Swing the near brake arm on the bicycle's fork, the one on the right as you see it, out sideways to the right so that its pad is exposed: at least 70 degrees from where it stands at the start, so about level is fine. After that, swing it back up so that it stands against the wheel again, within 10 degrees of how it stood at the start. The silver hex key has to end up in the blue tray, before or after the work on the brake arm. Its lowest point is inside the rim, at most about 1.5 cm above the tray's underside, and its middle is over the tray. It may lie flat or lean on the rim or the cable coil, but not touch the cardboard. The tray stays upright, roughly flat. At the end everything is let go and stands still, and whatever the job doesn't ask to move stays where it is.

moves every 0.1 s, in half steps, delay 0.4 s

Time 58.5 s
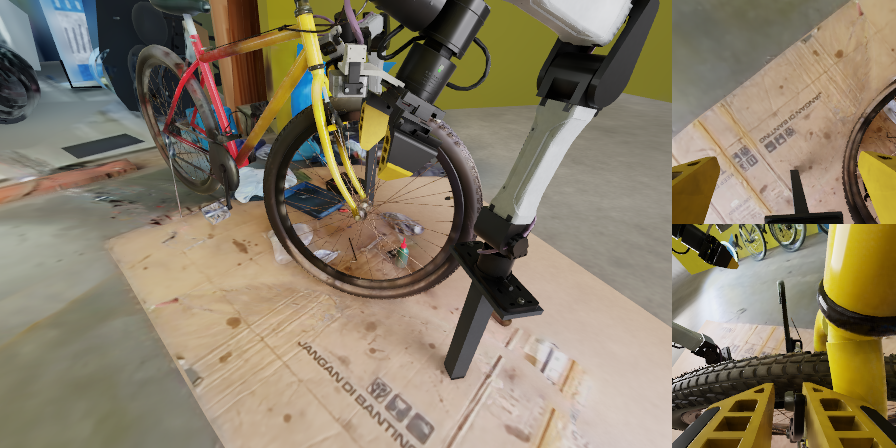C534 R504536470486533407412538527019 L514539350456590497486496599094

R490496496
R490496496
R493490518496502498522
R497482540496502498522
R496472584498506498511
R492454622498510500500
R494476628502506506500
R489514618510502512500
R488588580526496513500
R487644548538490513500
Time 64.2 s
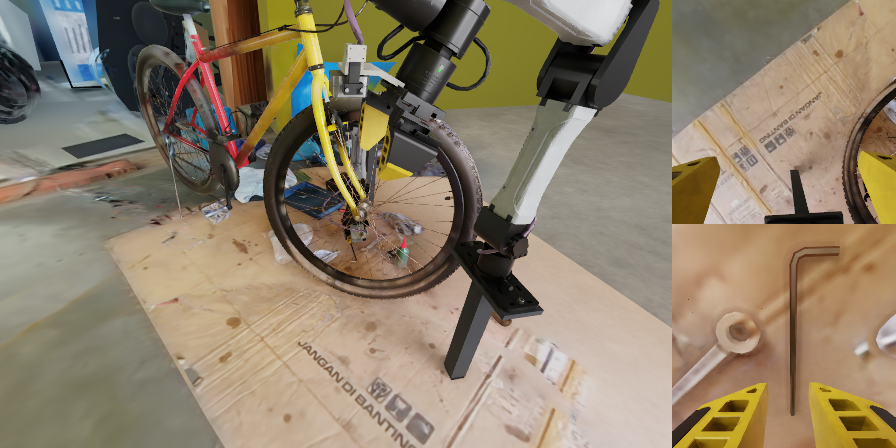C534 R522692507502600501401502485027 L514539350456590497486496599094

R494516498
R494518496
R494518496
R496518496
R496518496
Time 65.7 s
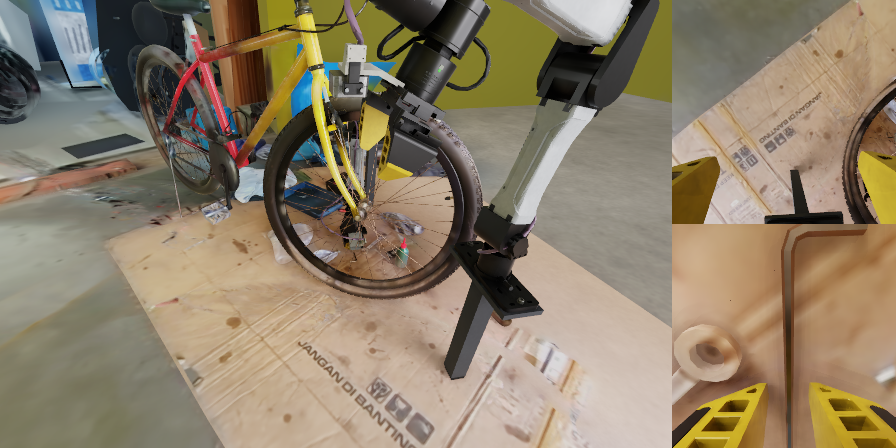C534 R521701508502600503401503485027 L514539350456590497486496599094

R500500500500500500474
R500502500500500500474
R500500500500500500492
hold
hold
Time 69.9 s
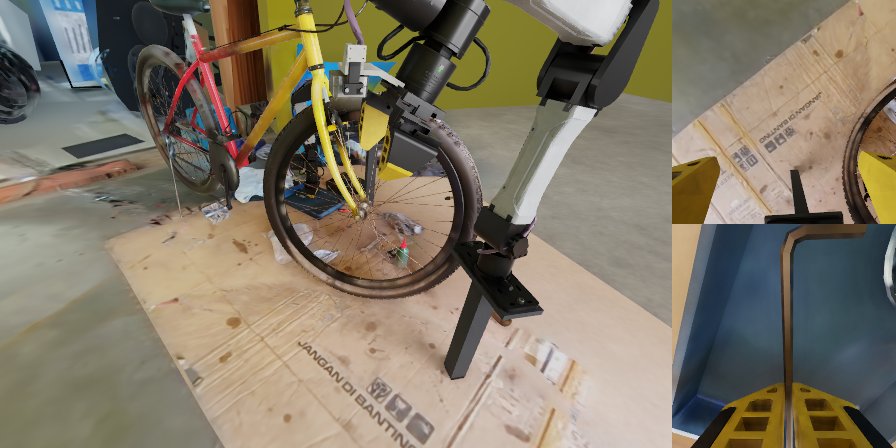C534 R475689594498600498524502597005 L514539350456590497486496599094

R484506496498504504497
R488502496
R496500494
R498500494
R498500496
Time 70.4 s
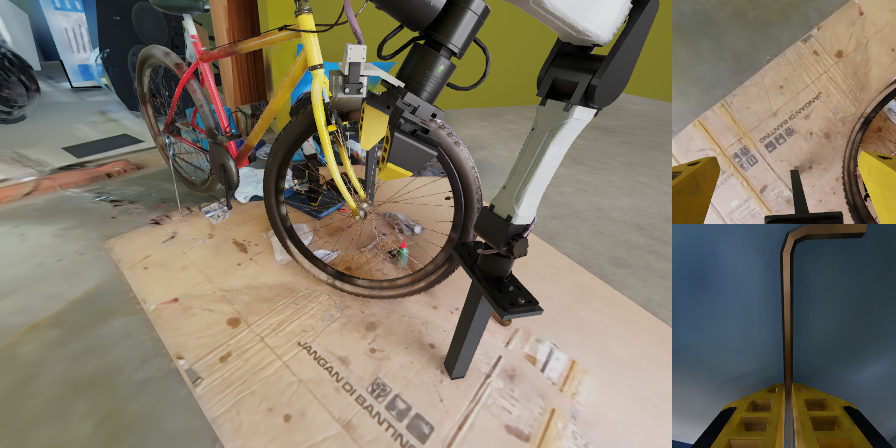C534 R479699595502600498527501596005 L514539350456590497486496599094

R498500496
hold
hold
R498500498500502502529
R500498498500500502529
R500476500500500500519
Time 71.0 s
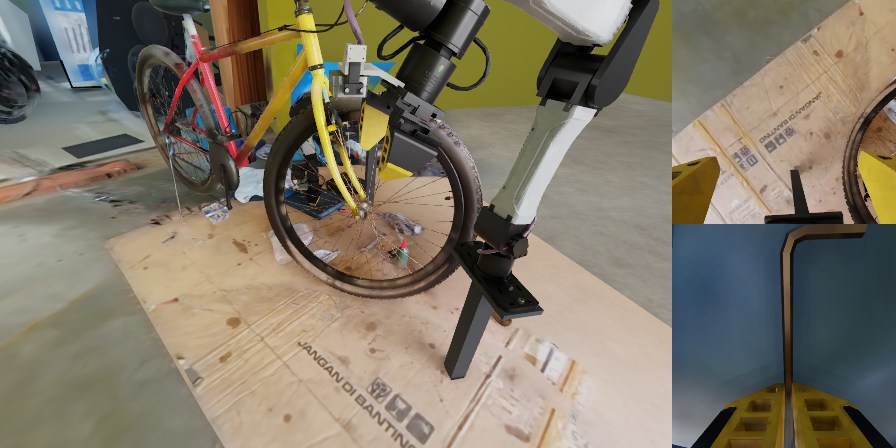C534 R477699595501600498528502596005 L514539350456590497486496599094

R502454500
R496420498
R482390499
R470378497500500506500
R468378497500500508500
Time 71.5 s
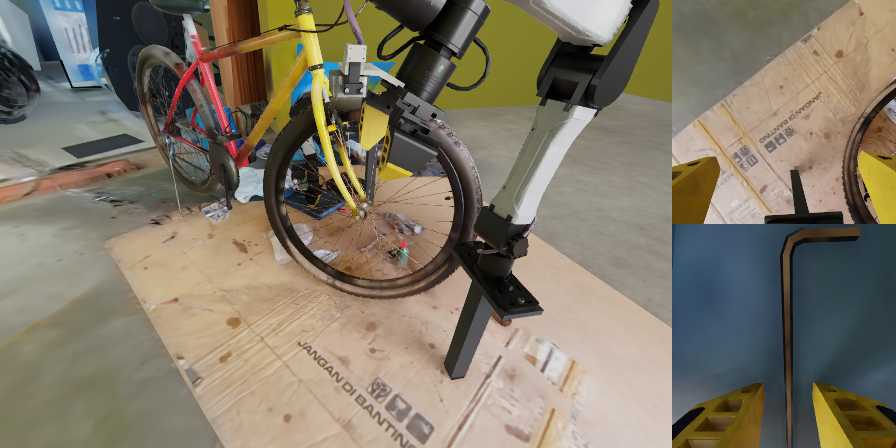C534 R477699595500600498529502596032 L514539350456590497486496599094

R482398499
R496416500
R502448500
R504470500
R502482500
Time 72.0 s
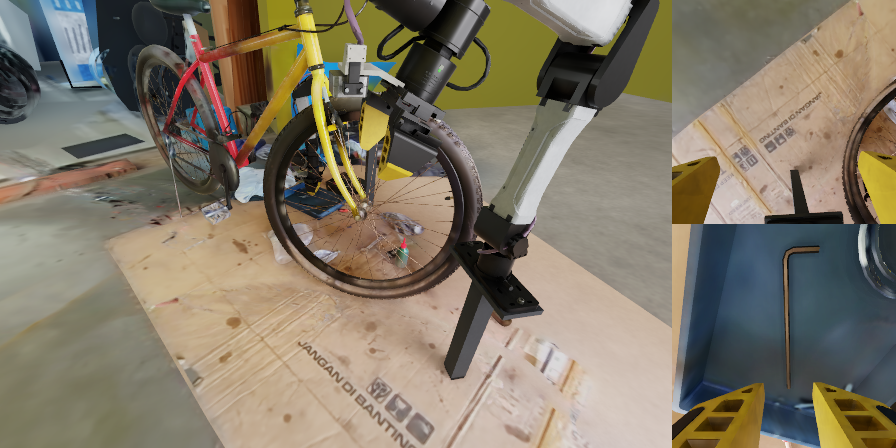C534 R477682595500600498530502596032 L514539350456590497486496599094

R500484498
R498484498
R496484498
R494486498
R490490498
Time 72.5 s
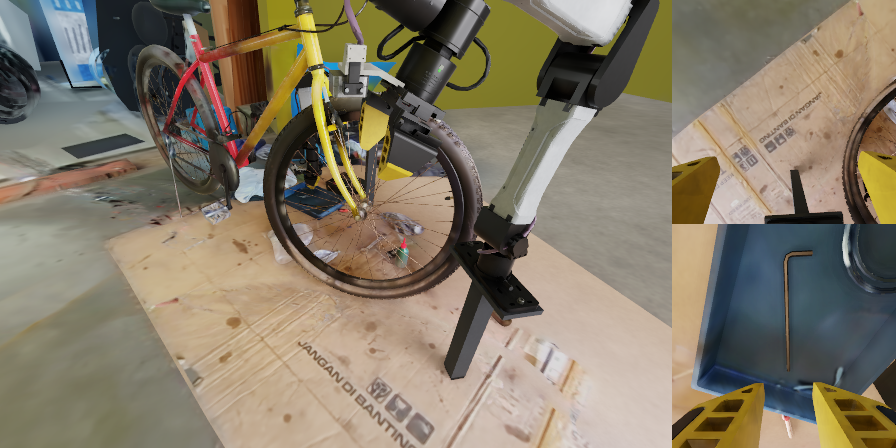C534 R477674595500600498530502595032 L514539350456590497486496599094

R494494498
hold
hold
hold
hold
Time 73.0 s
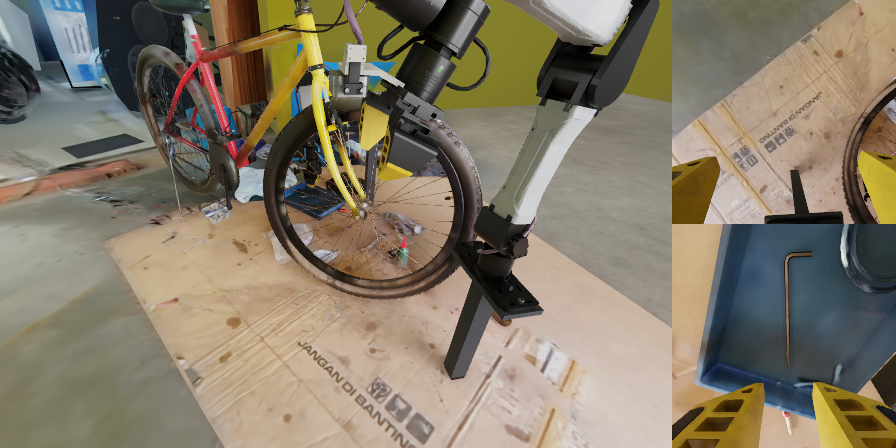C534 R477672595500600498530502596032 L514539350456590497486496599094

hold
hold
hold
hold
hold
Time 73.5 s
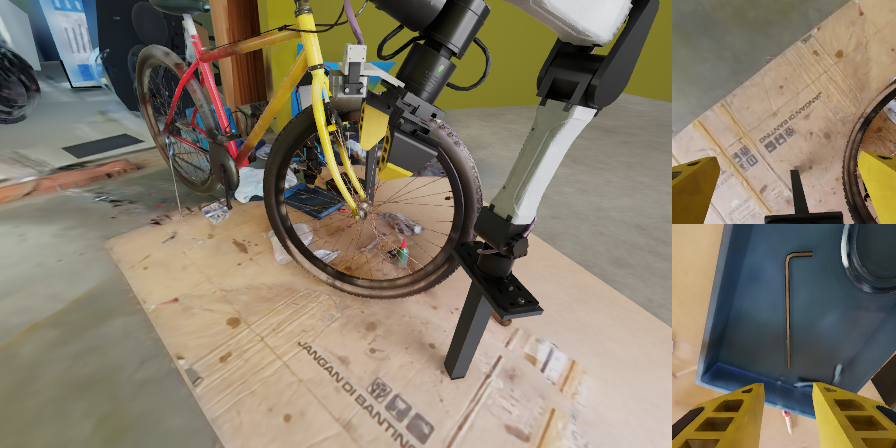C534 R477672594500600498529502596032 L514539350456590497486496599094

hold
hold
hold
hold
hold
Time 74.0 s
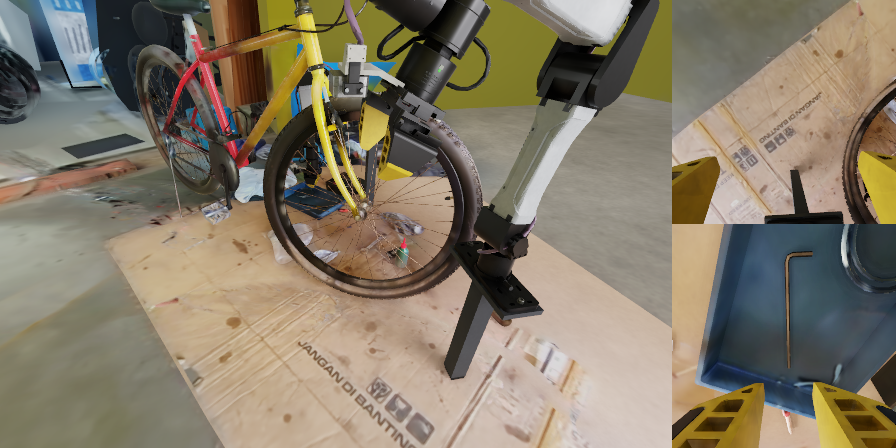C534 R477672594500600498529502596032 L514539350456590497486496599094

done
